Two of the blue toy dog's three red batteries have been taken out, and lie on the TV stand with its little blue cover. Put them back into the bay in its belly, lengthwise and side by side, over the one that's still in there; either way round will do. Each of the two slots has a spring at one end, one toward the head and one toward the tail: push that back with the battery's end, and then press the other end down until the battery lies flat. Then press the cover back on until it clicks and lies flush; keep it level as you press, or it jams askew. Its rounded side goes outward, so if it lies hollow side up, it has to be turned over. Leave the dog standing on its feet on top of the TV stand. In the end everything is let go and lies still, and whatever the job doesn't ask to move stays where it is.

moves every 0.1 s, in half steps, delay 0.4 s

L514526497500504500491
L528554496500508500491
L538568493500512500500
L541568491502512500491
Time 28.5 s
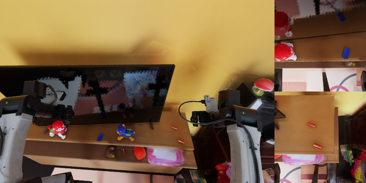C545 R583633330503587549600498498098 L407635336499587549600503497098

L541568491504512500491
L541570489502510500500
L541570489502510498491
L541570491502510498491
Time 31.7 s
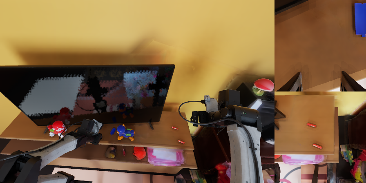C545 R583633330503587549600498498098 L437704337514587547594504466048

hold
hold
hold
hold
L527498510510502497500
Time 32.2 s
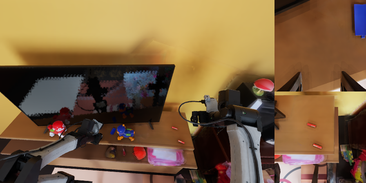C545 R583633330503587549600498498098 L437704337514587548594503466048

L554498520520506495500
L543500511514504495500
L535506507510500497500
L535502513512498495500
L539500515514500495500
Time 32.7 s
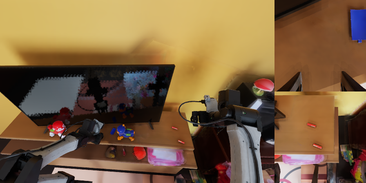C545 R583633330503587549600498498098 L442703340518583554593504463048

L521504507508498497500
L516504505506496498500
L517502507506496498500
L519502507506498498500
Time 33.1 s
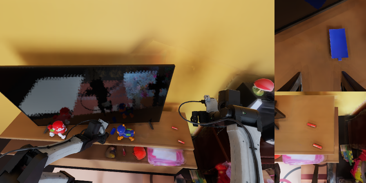C545 R583633330503587549600498498098 L449703342521578559592504461048

L515502507504498498500
L512502505504498498500
L512500505504498498500
L513500507506498498500
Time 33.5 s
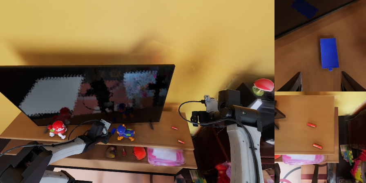C545 R583633330503587549600498498098 L453703343523574563592503462048

L510502505
L504504502
hold
hold
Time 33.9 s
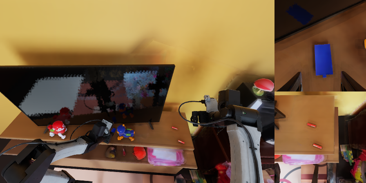C545 R583633330503587549600498498098 L457703345525571565592503462048

hold
L503510508
L505518512
L505524510500498500500
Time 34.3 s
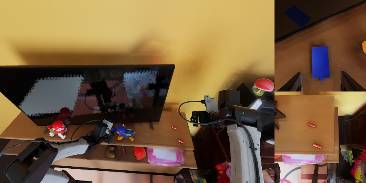C545 R583633330503587549600498498098 L457704345524571566593503463048

L503520510
L503514508
L500516504
L500514506
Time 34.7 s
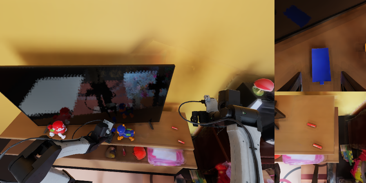C545 R583633330503587549600498498098 L458706346524571566593503463048

L500516506
L500516506
L498510504
L498504502
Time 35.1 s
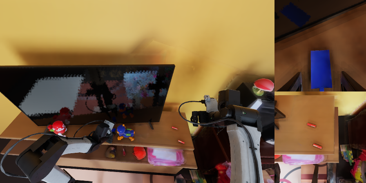C545 R583633330503587549600498498098 L458709348524570567593503464048

L498504500
L498504500
L498504500
L498504500
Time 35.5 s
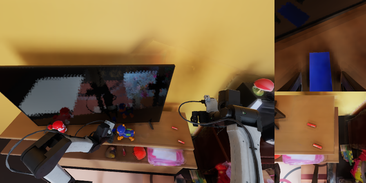C545 R583633330503587549600498498098 L459710348524570567593503464048

L498504500
L498504500
L498504500
L498504500
L498504500
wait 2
L500504498
L500504498
L498504498498500500495
L498504498498500500495
L498504496498500500494
L498502496498500500494
L498502496500500500494
L498502496500500500494
L498504496498500500494
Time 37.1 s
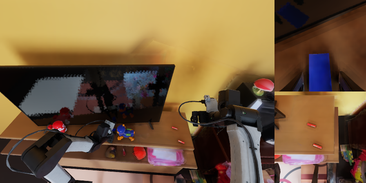C545 R583633330503587549600498498098 L459710349524570567593503464043

L498504496498500500494
L498502496500500500494
L498502496500500500494
L498504496498500500494
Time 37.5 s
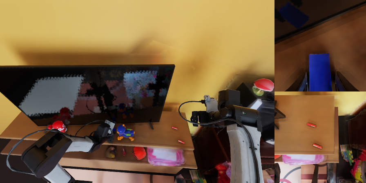C545 R583633330503587549600498498098 L459710349524570567593503464035

L498504496498500500494
L498502496498500500494
L500502496498500500495
L500502496500500500495
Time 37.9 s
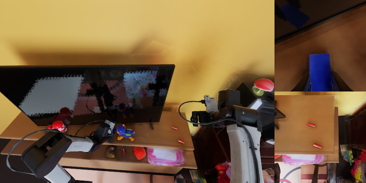C545 R583633330503587549600498498098 L459710349524570567593503464026

L500502496500500500507
L500502496
L500502496
L500502496
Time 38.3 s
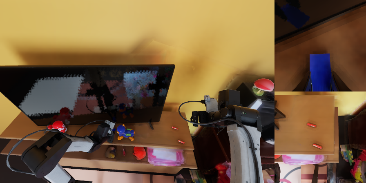C545 R583633330503587549600498498098 L459710349524570567593503464025

L498502496
L498502496
L498502498
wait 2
L498488496
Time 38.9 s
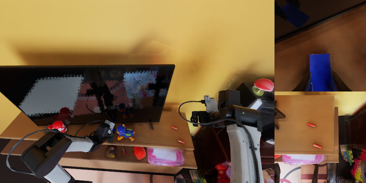C545 R583633330503587549600498498098 L459710349524570567593503464025

L498474494
L491440491
L489408491506500498500
L494370500512500493500
L505336516521502488500
L519356537525502484500
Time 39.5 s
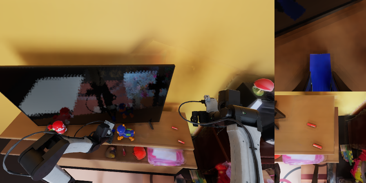C545 R583633330503587549600498498098 L456710344521575563593504464025

L519336545529502482500
L508328531523500486500
L513344535525500486500
L531326540531508484500
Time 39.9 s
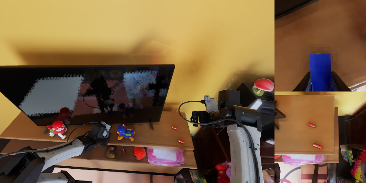C545 R583633330503587549600498498098 L452698338520578559593505463025

L536328525521516488500
L536350525523514488500
L562364529527524484500
L577392516521532488500
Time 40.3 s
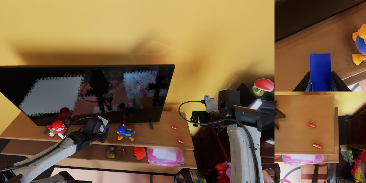C545 R583633330503587549600498498098 L452685337520578559593504464025

L587402514517538491500
L597412515517540491500
L603422514517542491500
L601428511515540491500
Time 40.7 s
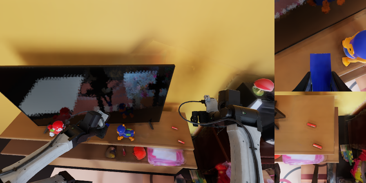C545 R583633330503587549600498498098 L455673338524578558591503458025

L603432510515540489500
L607434512517540487500
L609436512517540487500
L613438514517540487500
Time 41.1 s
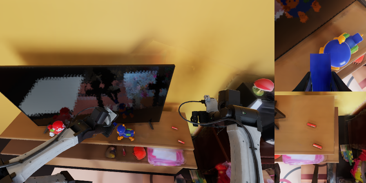C545 R583633330503587549600498498098 L467669337534579552582503442025

L617436513517540485500
L619436513517542485500
L593436513517532483500
L593438511517532483500
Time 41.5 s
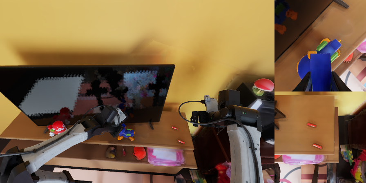C545 R583633330503587549600498498098 L482670336542580542569502427025

L601440513517534483500
L617442511517538483500
L597444509517532483500
L597448509515532481500
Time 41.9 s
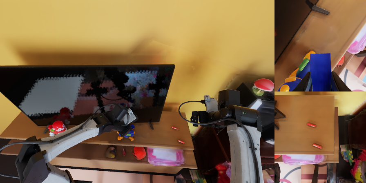C545 R583633330503587549600498498098 L493671336548581535558501418025

L603448510517532481500
L617454509514536479500
L595454507515530481500
L593460507514530479500
